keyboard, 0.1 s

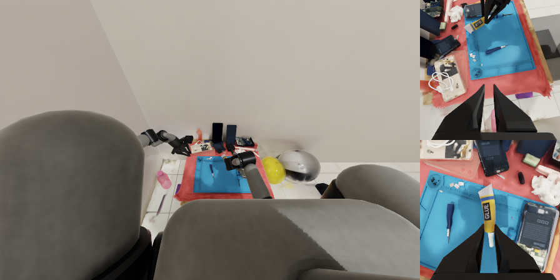R 115 615 406, -20 86 46, 95 6 30, 18. L -125 553 435, 60 79 -10, -18 1 -98, 16. Base. Camera 667, 0 71 71, 100 0 0

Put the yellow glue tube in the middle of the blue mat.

R> a1 f1 s8 q1 x7 L> x1
